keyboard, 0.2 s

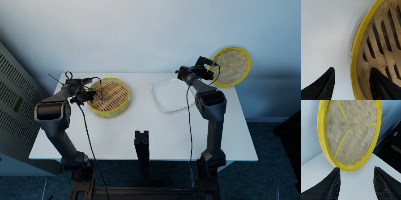R 324 747 685, 76 47 45, 60 -23 -77, 41. L -383 845 555, -9 97 21, 92 1 40, 42. Camera 920, -1 83 55, 100 1 0

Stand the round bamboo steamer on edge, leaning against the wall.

R> z2 L> a1 f5 w1 x1
